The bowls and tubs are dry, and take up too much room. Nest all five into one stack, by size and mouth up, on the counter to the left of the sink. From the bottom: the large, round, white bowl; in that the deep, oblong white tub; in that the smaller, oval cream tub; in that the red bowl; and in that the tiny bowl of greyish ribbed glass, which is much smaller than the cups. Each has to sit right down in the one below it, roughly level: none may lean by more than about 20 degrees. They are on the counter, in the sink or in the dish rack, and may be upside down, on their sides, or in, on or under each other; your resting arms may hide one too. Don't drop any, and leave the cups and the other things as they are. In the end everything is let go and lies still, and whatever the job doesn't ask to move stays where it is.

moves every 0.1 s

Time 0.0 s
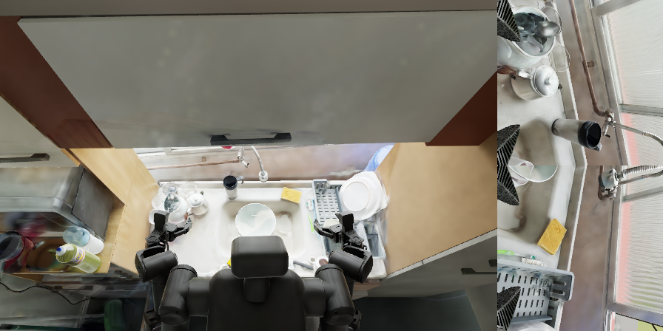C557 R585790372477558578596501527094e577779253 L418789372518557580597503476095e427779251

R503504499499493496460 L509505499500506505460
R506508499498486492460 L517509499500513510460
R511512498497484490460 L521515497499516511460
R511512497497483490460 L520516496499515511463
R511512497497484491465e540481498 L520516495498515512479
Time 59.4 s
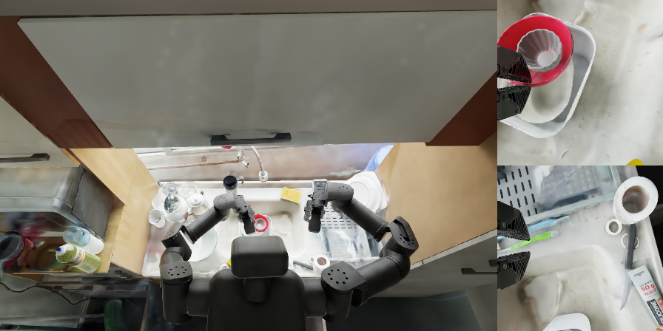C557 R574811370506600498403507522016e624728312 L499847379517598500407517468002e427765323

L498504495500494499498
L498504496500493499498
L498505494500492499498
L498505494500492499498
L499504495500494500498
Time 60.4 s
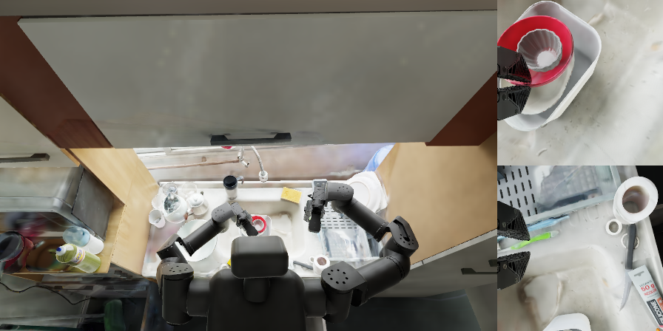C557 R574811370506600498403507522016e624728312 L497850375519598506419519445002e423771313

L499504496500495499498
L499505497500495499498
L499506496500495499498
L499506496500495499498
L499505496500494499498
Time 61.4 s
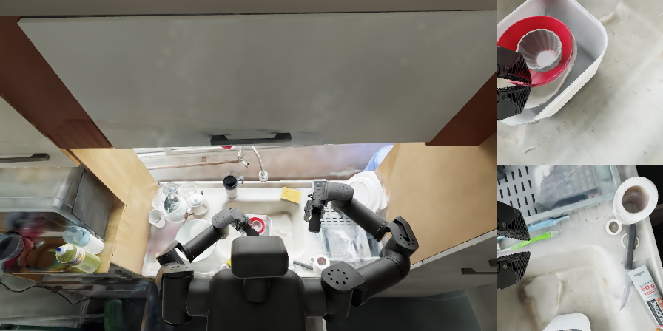C557 R574811370506600498403507522016e624728312 L495856374520598509427521435002e423774308

L501506498
L501506498
L501507498
L502507498
L501506498
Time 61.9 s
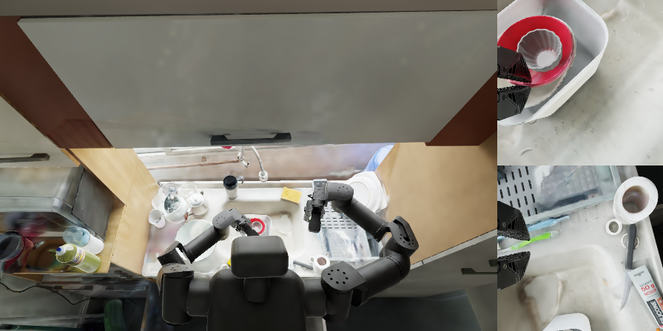C557 R574811370506600498403507522016e624728312 L495858374520598509428521434002e424774308

L501505498
L501506498
L501507498
L501505498
L501505498
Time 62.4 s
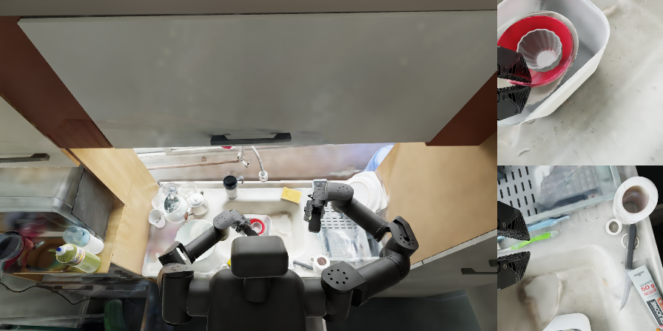C557 R574811370506600498403507522016e624728312 L495861374520598509428521434002e425775308

L502506499
L501505498
L500500500
L500500500500500500498
hold
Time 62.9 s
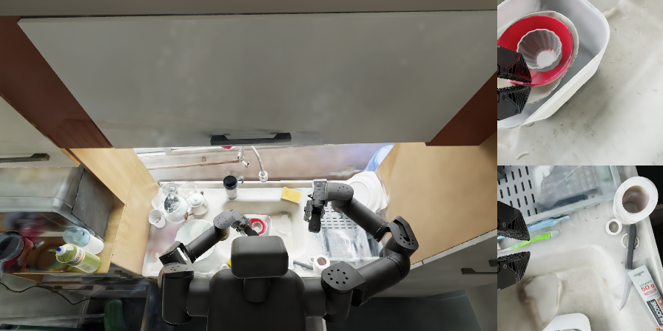C557 R574811370506600498403507522016e624728312 L496861374520597509428521434002e425775309

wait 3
L500501499500500500514
L500501499500500500512
L500500499500500500509
hold
hold
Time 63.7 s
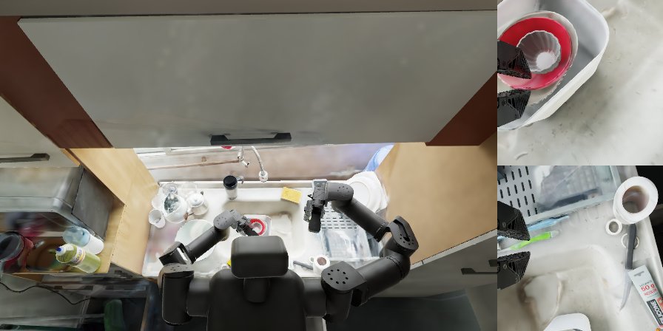C557 R574811370506600498403507522016e624728312 L496861374521597509428522434012e425775308

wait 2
L497489499
L495478498
L497463500
L499454500
L497469503502507501500
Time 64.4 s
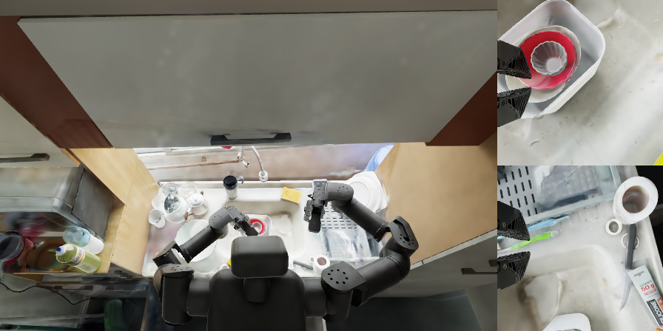C557 R574811370506600498403507522016e624728312 L494847373520598509426521436013e420773308

L494489505504515502500
L489498505504517504500
L488498506503517504500
L490498506503517504500
L489497507504517504500
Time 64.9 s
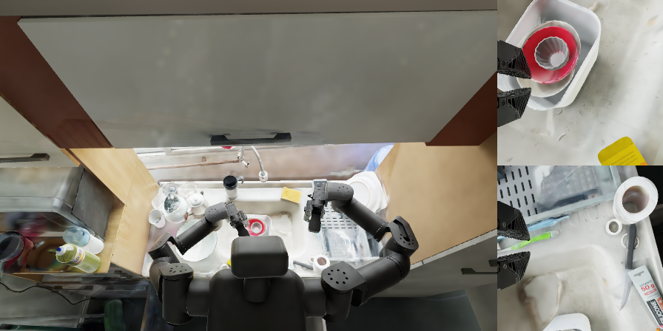C557 R574811370506600498403507522016e624728312 L489845375517598509409519462013e416767314

L489498506504517504500
L488498506504517504500
L493498504502510502500
L494498504502508502500
L494499503502510502500
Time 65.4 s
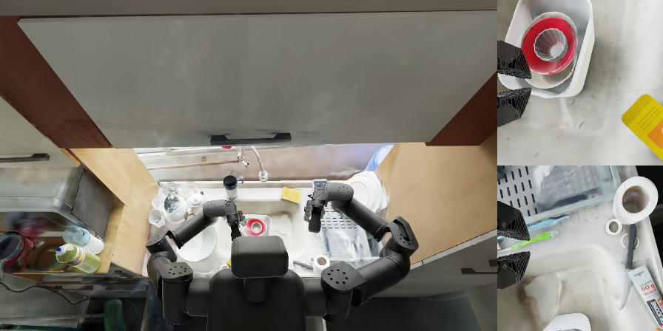C557 R574811370506600498403507522016e624728312 L485845376515598510402516485013e414762318

L493498504502510503500
L493498504502510503500
L495498503502510502500
L493498504502510502500
L495499503502508502500
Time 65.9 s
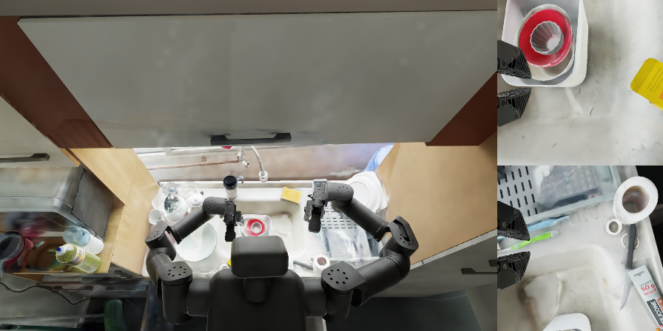C557 R574811370506600498403507522016e624728312 L482844378512599512401512503013e413759322

L497499503501503501500
hold
hold
hold
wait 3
L502510501499501500517
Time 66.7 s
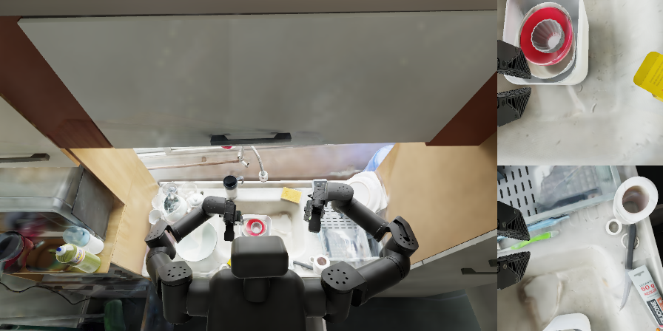C557 R574811370506600498403507522016e624728312 L482845378512599512401512505015e414759322

L504520502499501500517
L504522501499500500512
L503519500499500500505
L502516500
L502509499
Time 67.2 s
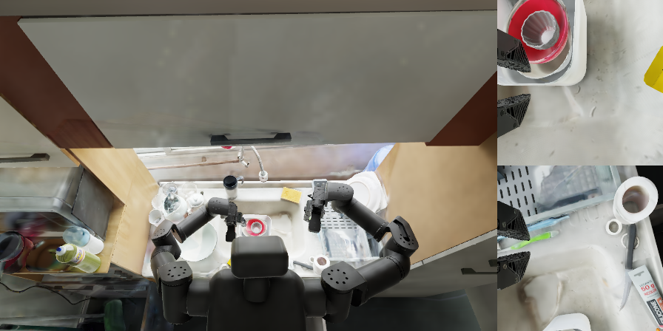C557 R574811370506600498403507522016e624728312 L483854379512599510401512506029e418760324

L502507499
L502508500
L502509500
L501508500
L501507500
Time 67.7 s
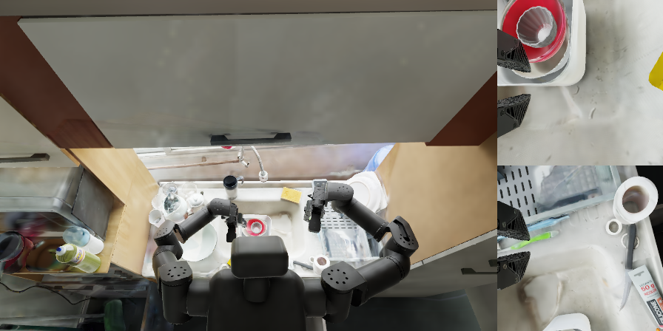C557 R574811370506600498403507522016e624728312 L483857380512599510401512506029e420761324

L502506500
L502506500
L501505500
L501502500
hold
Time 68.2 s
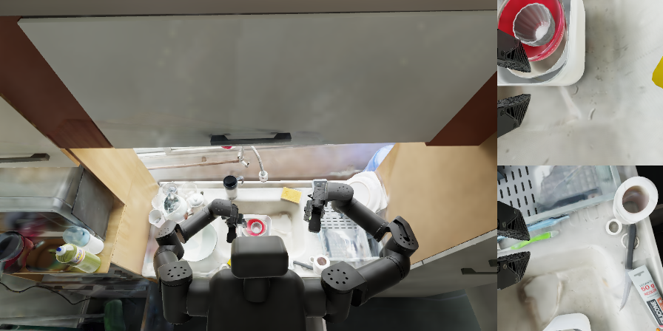C557 R574811370506600498403507522016e624728312 L484859380512599510401512506029e421761324

hold
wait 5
L500501499500500500470
L500500500500500500470
L500500500500500500480
hold
